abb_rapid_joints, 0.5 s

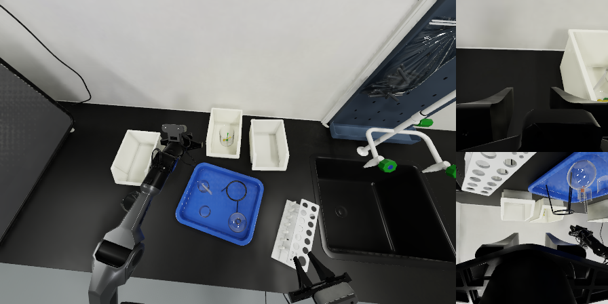R joints 14 40 -28 16 20 -16, 237 -230 219, 86 29 -42, -32 95 0, 39. L joints -12 139 -128 17 33 -24, 654 200 162, 86 -4 -50, -2 -100 4, 37. Camera 280 -5 776, 45 2 -89, 7 -100 1
T_ROB_R: MoveAbsJ [13.8,40.5,-27.5,16.1,20.4,-16.5], vmax, fine, tool0;
T_ROB_R: g_MoveTo 39.0;
T_ROB_L: MoveAbsJ [-12.0,138.6,-128.0,16.9,32.6,-23.6], vmax, fine, tool0;
T_ROB_L: g_MoveTo 37.4;

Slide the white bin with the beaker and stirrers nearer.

T_ROB_R: g_MoveTo 39.4;
T_ROB_L: MoveAbsJ [-14.3,145.1,-139.6,21.1,35.1,-27.0], vmax, fine, tool0;
T_ROB_L: g_MoveTo 38.3;
